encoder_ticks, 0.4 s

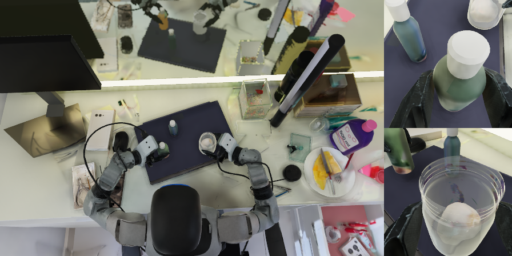R joints -15 -39 -6 -26 31 44 50, 291 -93 101, 47 82 -33, 86 -51 -2, 62. L joints -32 52 1 -38 -49 71 -36, 273 67 104, 40 -75 -53, -88 -48 2, 39. Camera -11 -30 1036, 36 -1 -93, -3 -100 -1
1874,1607,1976,1749,2401,2543,2621,62,1683,2643,2055,1617,1492,2861,1642,39

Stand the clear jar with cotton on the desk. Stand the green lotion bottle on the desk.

2038,1577,1920,1506,2479,2538,2704,21,1791,2735,2118,1485,1457,2725,1404,0
